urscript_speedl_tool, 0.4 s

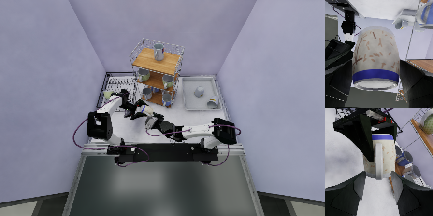R -81 750 363, -72 12 68, 51 -57 64, 54. L -123 760 415, 80 59 -10, 5 10 99, 80. Camera 956, -1 87 50, 100 1 0

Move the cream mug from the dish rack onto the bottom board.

speedl(in_tool([-0.001, 0.001, 0.001, 0.00, 0.00, 0.00]), a=5) # right
rq_move(103) # right
speedl(in_tool([0.001, -0.001, -0.001, 0.01, 0.01, 0.00]), a=5) # left
rq_move(147) # left
